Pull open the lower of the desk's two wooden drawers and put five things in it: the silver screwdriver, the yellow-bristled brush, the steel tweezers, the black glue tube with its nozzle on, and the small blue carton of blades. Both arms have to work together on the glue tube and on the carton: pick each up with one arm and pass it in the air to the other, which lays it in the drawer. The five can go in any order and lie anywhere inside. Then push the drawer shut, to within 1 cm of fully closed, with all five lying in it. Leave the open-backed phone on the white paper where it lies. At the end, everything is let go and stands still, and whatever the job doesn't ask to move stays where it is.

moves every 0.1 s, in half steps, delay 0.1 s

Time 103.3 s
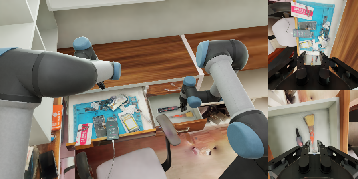C550 R580826478500600500503500400022 L456729447520598506472500596042

R396418444500544500505
R392418443500544500505
R380410438500550500500
R372404433500554500500
R366400430500556500500
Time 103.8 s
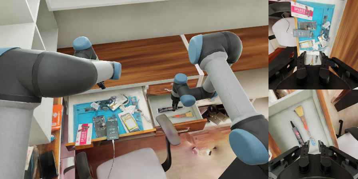C550 R565814470500600500482500402028 L456729447520598506472500596042

R396424444500544500500
R396422444500544500500
R393420442499546499500
R382412437499550499500
R372404433499554499500
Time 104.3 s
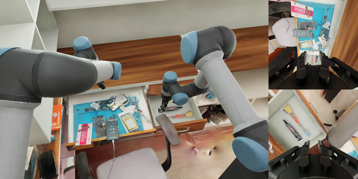C550 R546800461500600500455500411028 L456729447520598506472500596042

R366400430500558500500
R397422443500544500500
R397422443500544500500
R393420442500546500500
R416438452499536499500
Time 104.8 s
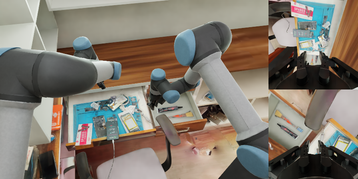C550 R528787452500600500433500426028 L456729447520598506472500596042

R439456465499526499500
R465474479499516499500
R483486489500508500500
R493492496
R497496497
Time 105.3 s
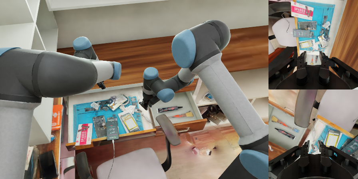C550 R519780447500600500424500435028 L456729447520598506472500596042

hold
hold
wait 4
R501514501
R501526501
R501538501
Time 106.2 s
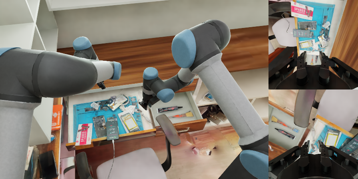C550 R519780447500600500423500436028 L456729447520598506472500596042

R501546501
R501550501
R503554500
R503556500
R503546500
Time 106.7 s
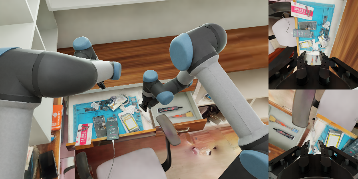C550 R519786447500600500424500436028 L456729447520598506472500596042

R503546500
R503546500
R503550500
R503554500
R504556498
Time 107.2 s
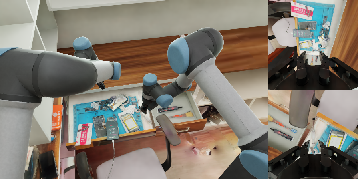C550 R519792447500600501424500436028 L456729447520598506472500596042

R504556498499498499500
R504554498
R504546498
R503544500
R503540500
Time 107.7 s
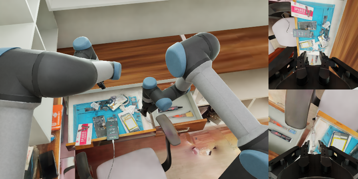C550 R519798447500600500424500435028 L456729447520598506472500596042

R503540500
R504538498
R504536498
R504532498
R504530498
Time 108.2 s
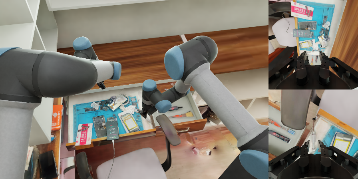C550 R519803447500600500424500435028 L456729447520598506472500596042

R504528498
R504526498
R504524498
R504522498
R503520500
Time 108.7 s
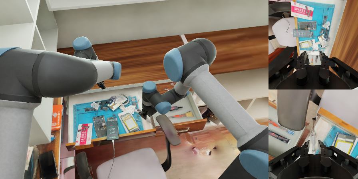C550 R519807447500600500424500435028 L456729447520598506472500596042

R503520500
R503518500
R504518498
R504516498
R504516498
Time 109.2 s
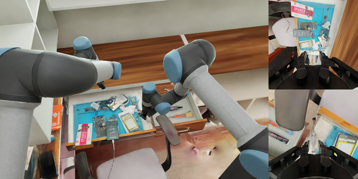C550 R519808447500600500424500435028 L456729447520598506472500596042

R504516498
R504516498
R504516498
R504516498
R504516498
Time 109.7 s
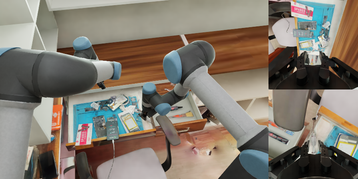C550 R519810447500600500424500435028 L456729447520598506472500596042

R504516498
R504516498
R504514498
R504512498
R504510498
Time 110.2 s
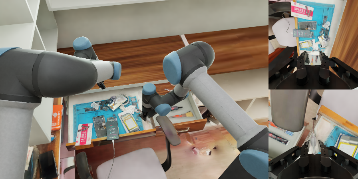C550 R519811447500600500424500435028 L456729447520598506472500596042

R504508498
R503506500
R503504500
hold
hold
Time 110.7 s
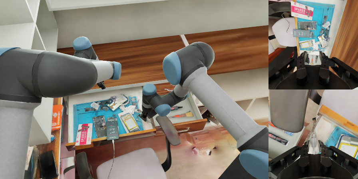C550 R519812447500600500424500435028 L456729447520598506472500596042

hold
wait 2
R500500500500500500472
R500500500500500500472
R500500500500500500472
hold
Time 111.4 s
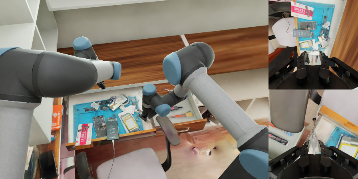C550 R519812447500600500424500435023 L456729447520598506472500596042

R500500500500500500482
R500500500500500500485
R500500500500500500485
R500500500500500500485
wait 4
R500456500
R501412501
R525382517500486500490
R549366532501474501490
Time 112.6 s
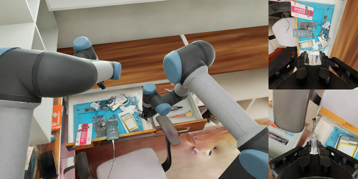C550 R520808447501600500424500435015 L456729447520598506472500596042

R577370549501460501490
R597378563501450501490
R612386571501444501490
R617390576500442500490
R622394578500440500490
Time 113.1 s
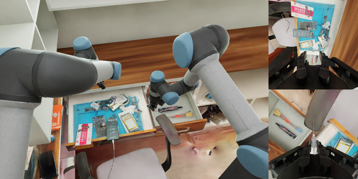C550 R531790454500600500439500421015 L456729447520598506472500596042

R623394579500440500490
R625396580500438500490
R626396579501438501490
R594420560501452501490
R565442541501468501490
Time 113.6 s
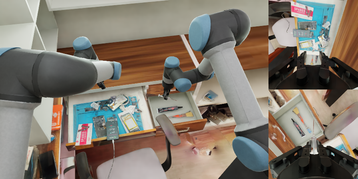C550 R548777464501600500464500407015 L456729447520598506472500596042

R535464524501482501490
R517480513500492500490
R507488507
R502490504
R500492503
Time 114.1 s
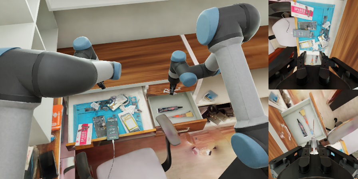C550 R556770469500600500477500403015 L456729447520598506472500596042

R499494501
hold
hold
hold
hold
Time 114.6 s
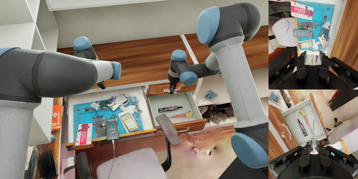C550 R556769470500600500477500403015 L456729447520598506472500596042

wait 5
R497512506500498500490
R494540521500494500490
R486584544500486500490
R481638567500478500490
R478690583500470500490
R479738587500464500490
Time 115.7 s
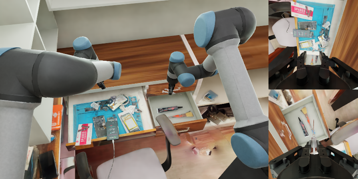C550 R554778474500600500482500402015 L456729447520598506472500596042

R484698567500470500490
R489722556499468501490
R494742541499466501490
R500766527499462501490
R502714515500470500490
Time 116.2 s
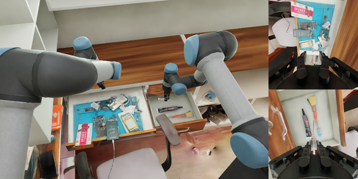C550 R551811485500600500499500400015 L456729447520598506472500596042

R508712500499470499490
R512696487499472499490
R515682478499474499490
R515648478499480499490
R512602481500486500490
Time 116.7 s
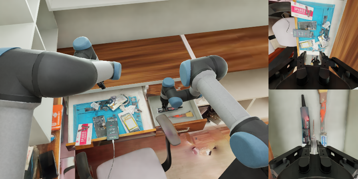C550 R552842485500600500515500401015 L456729447520598506472500596042

R509562487500492500490
R507534493
R506518497
R506510500
R506506500
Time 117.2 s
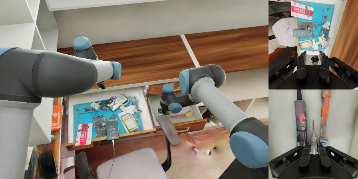C550 R553852483500600500519500402015 L456729447520598506472500596042

R506504500
hold
hold
hold
hold
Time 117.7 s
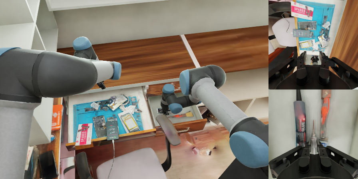C550 R553852483500600500519500402015 L456729447520598506472500596042

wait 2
R497498500500500500514
R497498500500500500509
R497498500500500500509
R497498500500500500509
R497498500500500500507
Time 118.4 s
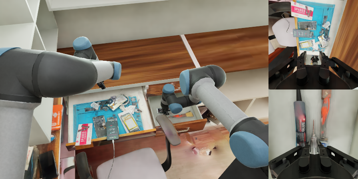C550 R554852483500600500519500402022 L456729447520598506472500596042

hold
hold
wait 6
R500454500500500500490
R500410500500500500490
R493370499500496500490
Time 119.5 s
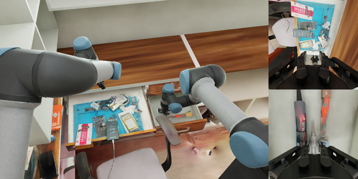C550 R553851483500600500519500402024 L456729447520598506472500596042

R484342499500492500490
R460336499500478500500
R440340497500466500500
R418360495500454500500
R405380494500444500500
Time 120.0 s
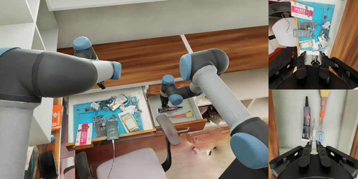C550 R549829483500600500526500404014 L456729447520598506472500596042

R395398493500440500500
R389410493500438500500
R387418493500436500500
R387422493500436500500
R385422494500436500500
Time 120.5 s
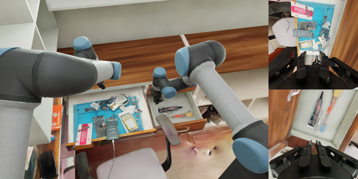C550 R534813482500600500554500416014 L456729447520598506472500596042

R384422496500436500500
R384422496500436500500
R385422497500436500500
R385422497501436501500
R385422497501436501500
